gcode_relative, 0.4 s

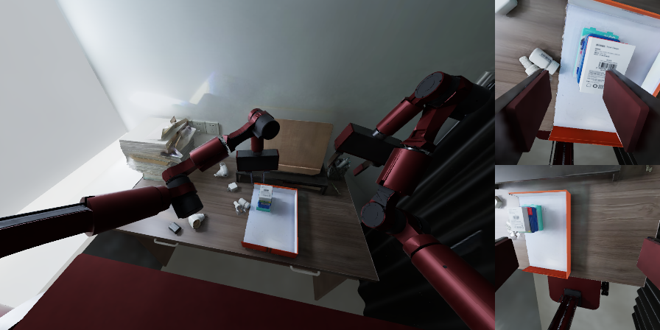R 573 -238 310, 11 25 -96, -1 -97 -26, 92. L 593 58 167, -1 -5 -100, 18 -98 4, 40. Base. Head 10 42. Camera 94 11 704, 73 13 -67, 18 -98 0

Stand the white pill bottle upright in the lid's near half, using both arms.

T2 G91 G1 X4.7 Y55.7 Z-64.3 A-2.0 B6.3 C33.5 S39.2
